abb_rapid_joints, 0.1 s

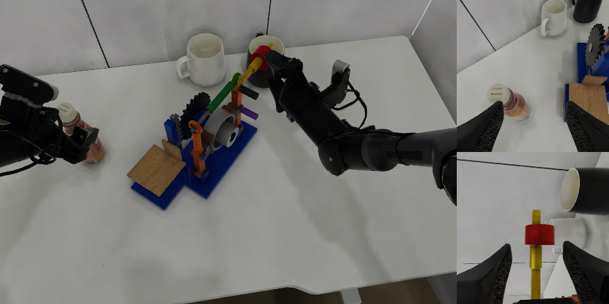R joints 20 116 -55 0 -50 83, 501 -112 168, 93 36 -11, -6 -15 -99, 58. L joints -3 79 -51 -34 26 56, 375 237 206, 65 -28 -71, -50 -86 -12, 69. Camera 24 15 687, 50 -4 -86, -8 -100 0
T_ROB_R: MoveAbsJ [19.8,115.8,-55.1,-0.2,-50.4,82.8], vmax, fine, tool0;
T_ROB_R: g_MoveTo 57.8;
T_ROB_L: MoveAbsJ [-2.9,78.8,-51.4,-33.9,25.7,55.9], vmax, fine, tool0;
T_ROB_L: g_MoveTo 69.0;

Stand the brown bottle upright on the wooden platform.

T_ROB_R: g_MoveTo 58.3;
T_ROB_L: MoveAbsJ [0.1,79.7,-47.7,-38.3,20.9,54.0], vmax, fine, tool0;
T_ROB_L: g_MoveTo 66.9;
